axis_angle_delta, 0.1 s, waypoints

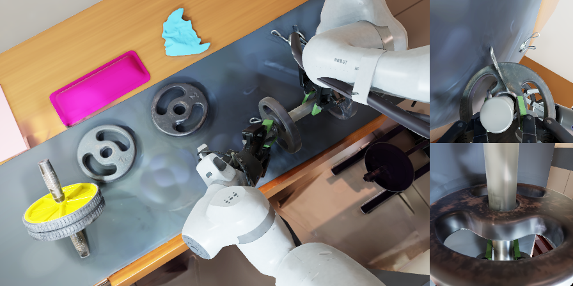R 557 -262 72, -25 19 -95, -97 -1 25, 28. L 557 -135 74, 42 -81 -41, 59 -10 80, 38. Camera 390 119 1005, 22 -14 -97, -53 -85 0

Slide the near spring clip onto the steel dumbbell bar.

right position: 0.1 0.7 -0.1; rotation: -0.33 -0.31 0.89 0.7; gripper: 0.0
left position: 0.0 -1.9 0.1; rotation: -0.29 0.00 0.96 5.6; gripper: 0.0
